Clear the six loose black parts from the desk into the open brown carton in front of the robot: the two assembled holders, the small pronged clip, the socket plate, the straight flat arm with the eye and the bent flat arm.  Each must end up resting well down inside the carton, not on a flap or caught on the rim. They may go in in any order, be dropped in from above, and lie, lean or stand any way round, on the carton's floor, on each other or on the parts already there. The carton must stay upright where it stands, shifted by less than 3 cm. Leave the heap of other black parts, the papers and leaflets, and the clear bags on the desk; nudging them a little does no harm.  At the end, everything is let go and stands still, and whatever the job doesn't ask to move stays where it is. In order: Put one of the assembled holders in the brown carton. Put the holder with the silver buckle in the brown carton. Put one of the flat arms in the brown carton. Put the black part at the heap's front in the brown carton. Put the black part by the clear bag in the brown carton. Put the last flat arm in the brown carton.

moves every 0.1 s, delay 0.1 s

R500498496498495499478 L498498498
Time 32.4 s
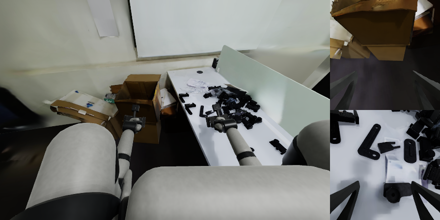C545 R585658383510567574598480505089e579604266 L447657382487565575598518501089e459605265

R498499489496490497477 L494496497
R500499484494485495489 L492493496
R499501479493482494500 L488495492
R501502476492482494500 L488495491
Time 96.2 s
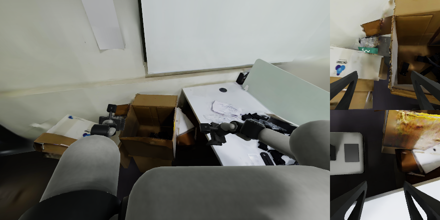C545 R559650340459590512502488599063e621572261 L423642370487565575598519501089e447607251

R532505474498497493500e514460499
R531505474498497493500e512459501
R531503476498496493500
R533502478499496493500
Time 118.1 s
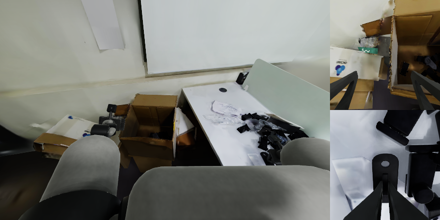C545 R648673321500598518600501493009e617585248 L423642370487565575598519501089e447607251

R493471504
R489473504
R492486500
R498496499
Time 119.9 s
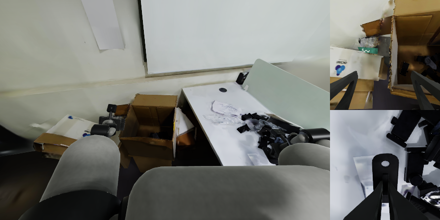C545 R644661323501598518600500494009e618584245 L423642370487565575598519501089e447607251

R466496513503496502492
R465495515504496502492
R465495515504495502492
R463494516505495503492
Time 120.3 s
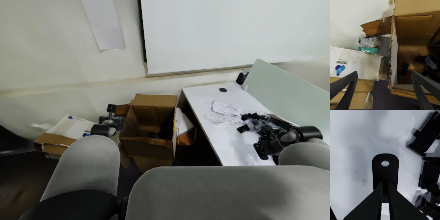C545 R632659328499597522600501500009e615587244 L423642370487565575598519501089e447607251

R465494516504496502492
R464494515504496502492
R463493517505495502492e497504505
R465493517504495502492e498502507
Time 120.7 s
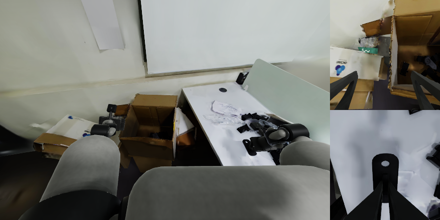C545 R618657333495596527600503506009e612591245 L423642370487565575598519501089e447607251

R466493517504495502492
R468491519505495501492
R466493517505495501492
R466494516505496501492
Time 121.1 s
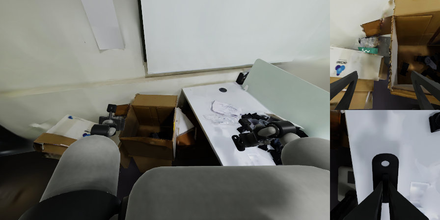C545 R604655339491595531599505513009e610593248 L423642370487565575598519501089e447607251

R466493517505496501492
R465493517505495502492
R466493518505495502492
R466493519505496501492
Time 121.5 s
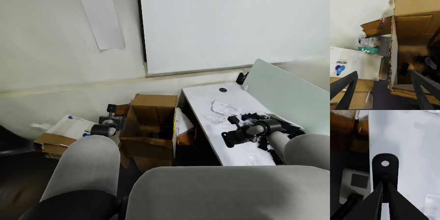C545 R590654343487593534598506520009e607596251 L423642370487565575598519501089e447607251

R466492520505496501492
R465492520506496502492
R466492519506496501492
R466493518505496501492
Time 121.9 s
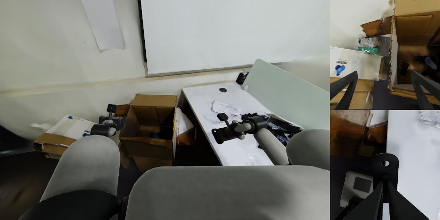C545 R577653349484591538596506526009e603599256 L423642370487565575598519501089e447607251

R465493519505495502492
R467493521506496502492
R467494519505496501492e480510513
R466494519505496501492e478510513
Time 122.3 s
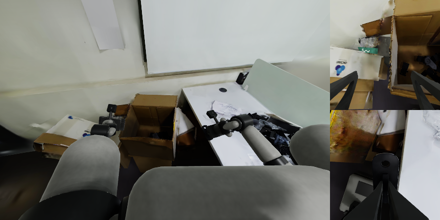C545 R564652354481589542594505533009e598600261 L423642370487565575598519501089e447607251

R460494517504495504492
R461494517504495504492
R464493519505495502491
R463493519506495502491
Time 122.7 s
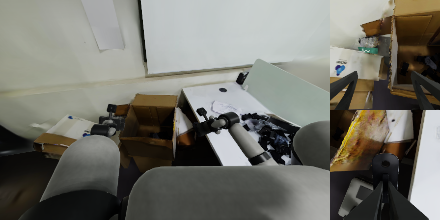C545 R550651360476587544592506539009e591603266 L423642370487565575598519501089e447607251

R463493518506495503491e479505513
R464494518505495502491e477505513
R460495517504495503491
R460494516504495504491
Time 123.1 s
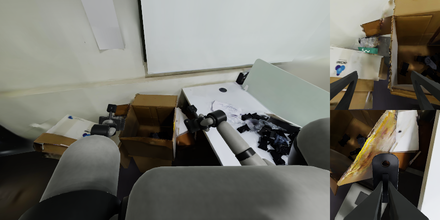C545 R537651365473584547590504544009e584604271 L423642370487565575598519501089e447607251

R463492518505495503492
R462493518505494502491
R460493517505494503491
R461492518505495503491e477499514
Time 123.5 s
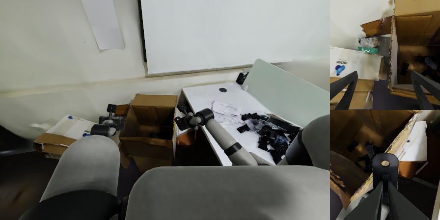C545 R523650371468581549586504550009e578603278 L423642370487565575598519501089e447607251

R461493518505495503491e475498514
R459493516505494503492
R459492516505494503491
R460492517505494503491
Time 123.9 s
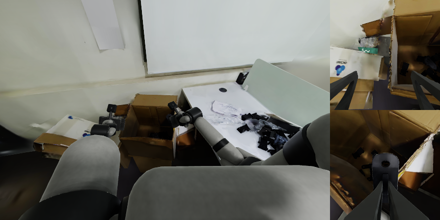C545 R510650376464578551583502555009e570602283 L423642370487565575598519501089e447607251

R462492516504494503491
R474492510503496502491
R478491509503497502491
R478494509503497502491
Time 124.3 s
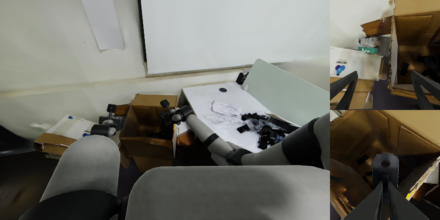C545 R499650381460575552580502559009e563600288 L423642370487565575598519501089e447607251

R477494508503496502491
R479493507503496501491
R484493506503497501491
R486493505502497502528
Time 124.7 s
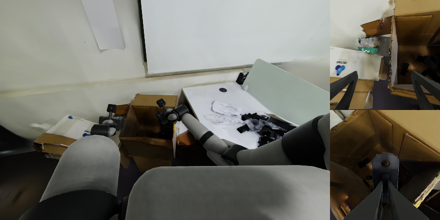C545 R493649383458574553579501562009e560598290 L423642370487565575598519501089e447607251

R487494504502498502528
R487495505502498501522
R487495505502498501505
R488494504502497501500
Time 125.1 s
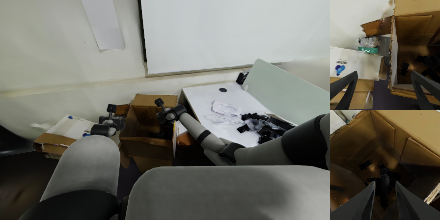C545 R490649384457573553578501562035e558597292 L423642370487565575598519501089e447607251

R488493503502497501500
R491495503
R493495502
R494495501
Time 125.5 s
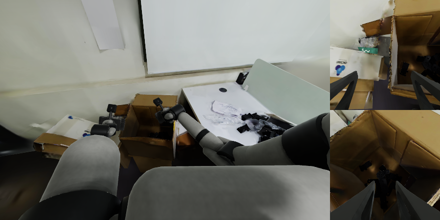C545 R489649385456573553577500563036e556596293 L423642370487565575598519501089e447607251

R494495501
R494495501
R494495501
R495496501
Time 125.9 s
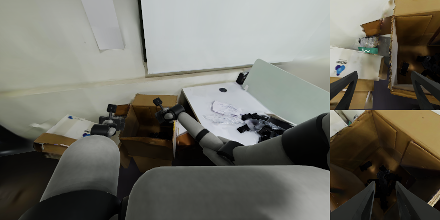C545 R488649385456573553577500564036e556596293 L423642370487565575598519501089e447607251

R497498500
hold
hold
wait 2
R505496494500500500540
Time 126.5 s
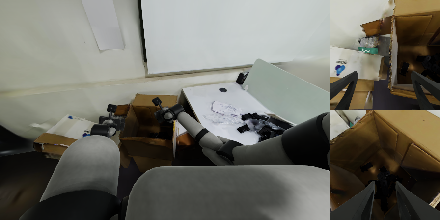C545 R487648385455572553577500564036e557596293 L423642370487565575598519501089e447607251

R510492487500500500540
R517492481499501500529
R522500478498501499510
R521502480
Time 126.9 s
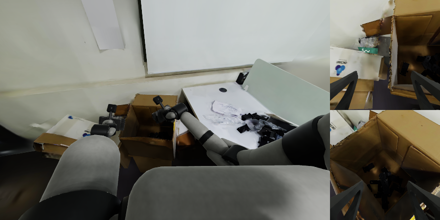C545 R489642381453570554576501566077e561598290 L423642370487565575598519501089e447607251

R516500485
R512499487
R511500489
R510502491
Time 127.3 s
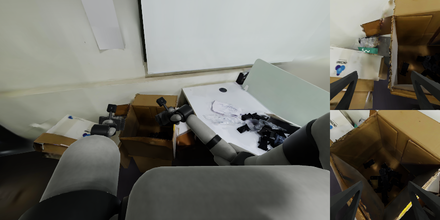C545 R494640376453570553575501566078e567601285 L423642370487565575598519501089e447607251

R509503492
R508502492
R508501492
R508501492
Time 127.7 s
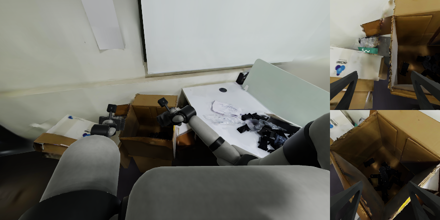C545 R496639374453570553576501566078e569602283 L423642370487565575598519501089e447607251

R507502494
R505504496e499504494
R504504497e497503495
R503504496
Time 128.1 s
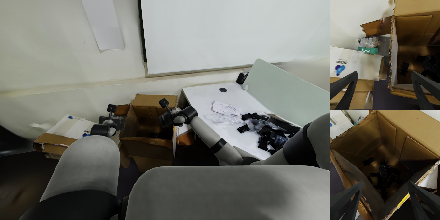C545 R498640372454571553576500565078e570602282 L423642370487565575598519501089e447607251

R502500499
R502500499
R502502499
hold
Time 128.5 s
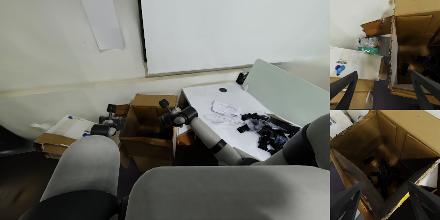C545 R498640372454571553576500565078e569603281 L423642370487565575598519501089e447607251

hold
hold
hold
hold
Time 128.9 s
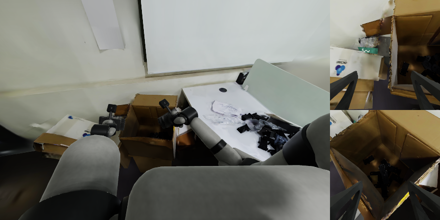C545 R498640372454572553576500565078e569603281 L423642370487565575598519501089e447607251

hold
hold
hold
hold
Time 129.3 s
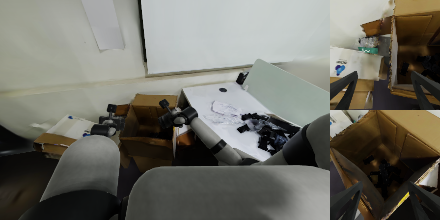C545 R498640372454572553576500565078e569603281 L423642370487565575598519501089e447607251

hold
hold
hold
hold
